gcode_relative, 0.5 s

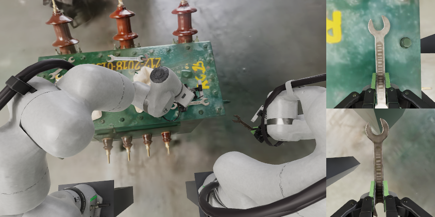R 248 -525 -20, 18 20 -96, 74 -67 0, 17. L 405 -200 17, 1 -37 -93, -100 -4 0, 17. Camera 62 -59 966, 32 -3 -95, -8 -100 0

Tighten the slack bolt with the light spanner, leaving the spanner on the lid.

T1 G91 G1 X0.0 Y0.1 Z0.0 A-0.1 B0.0 C0.1 S0.0
T2 G91 G1 X-0.6 Y0.1 Z0.1 A0.0 B0.1 C0.1 S0.0
